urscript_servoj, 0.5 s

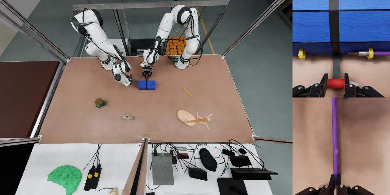R joints 52 15 -12 -140 30 132 -72, 261 -231 32, -43 5 -90, 90 -4 -43, 7. L joints -112 31 38 -133 39 161 -114, 217 25 22, 51 -3 -86, -5 -100 0, 31. Camera 859 38 1039, -33 -2 -94, 0 100 -2
servoj([0.9129, 0.2564, -0.2133, -2.4445, 0.5221, 2.3107, -1.2571]) # right
rq_move(235) # right
servoj([-1.9541, 0.5388, 0.6562, -2.3225, 0.6754, 2.8089, -1.9831]) # left
rq_move(165) # left

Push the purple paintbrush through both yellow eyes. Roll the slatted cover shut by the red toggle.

servoj([0.9428, 0.3367, -0.1673, -2.3166, 0.5352, 2.2799, -1.1729]) # right
rq_move(255) # right
rq_move(255) # left
